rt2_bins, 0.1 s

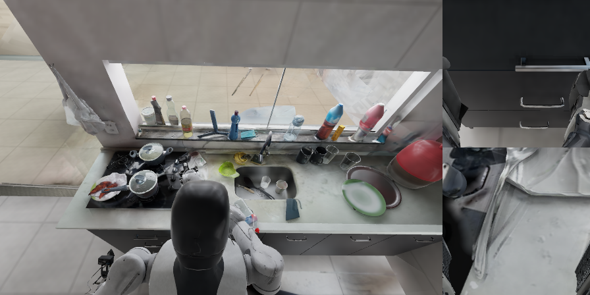R 622 151 234, 72 25 -65, 33 -94 0, 119. L 153 505 66, 98 -1 -20, -1 -100 0, 100. Camera -114 -54 1291, 67 -2 -74, 0 -100 3

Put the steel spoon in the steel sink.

0 128 134 121 128 127 132 67 128 128 128 128 128 128 42
